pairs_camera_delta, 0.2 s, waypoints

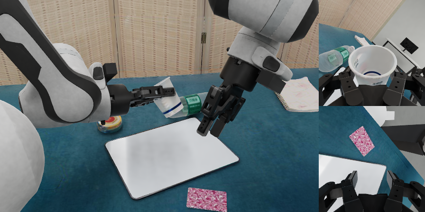R 110 50 636, -44 88 18, -58 -12 -81, 55. L 11 -28 755, 88 -11 46, 44 -18 -88, 62. Camera 522, 0 -85 -53

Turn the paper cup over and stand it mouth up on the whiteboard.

R: position x=-2 y=+26 z=-23 rotation rx=+9.8 ry=-6.5 rz=-14.2 grip=-1 | L: position x=+7 y=+19 z=-15 rotation rx=+10.9 ry=-0.7 rz=+14.3 grip=-1
